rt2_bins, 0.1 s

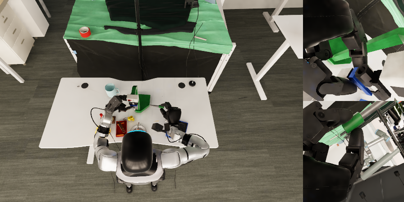R 316 -132 264, 80 43 -41, 50 -11 86, 16, tips 4 72 129, 2 96 125, -44 44 62. L 344 47 251, -12 -90 -42, -99 13 0, 17, tips 17 -69 128, 17 -90 131, -33 -36 59. Camera -162 -46 1157, 50 -2 -86, -5 -100 0

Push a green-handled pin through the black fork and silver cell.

0 130 136 132 127 126 125 255 128 128 128 128 128 128 128 128 128 128 128 128 128 128 128 255 128 128 128 128 128 128 128 128 128
